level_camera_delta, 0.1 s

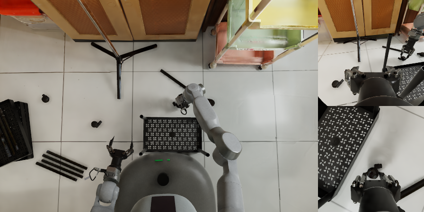R 94 1474 163, -19 98 -10, -45 0 89, 41. L -223 1258 -41, 12 57 81, 99 2 -16, 97. Camera 1492, -2 99 10, 100 2 0

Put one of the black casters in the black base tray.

R500500500500500500459
